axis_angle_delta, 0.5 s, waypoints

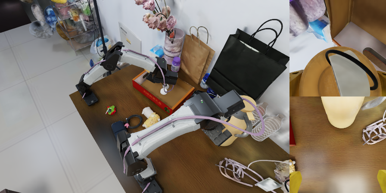R 275 -359 308, 45 1 -89, -3 -100 -2, 94. L 415 131 126, 49 69 -53, -69 -6 -72, 82. Camera -99 -452 909, 35 47 -81, 80 -59 0

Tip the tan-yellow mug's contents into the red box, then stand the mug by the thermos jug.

right position: 0.0 0.0 0.0
left position: -2.1 -3.2 1.5; rotation: -0.95 -0.09 0.29 26.3; gripper: 6.8
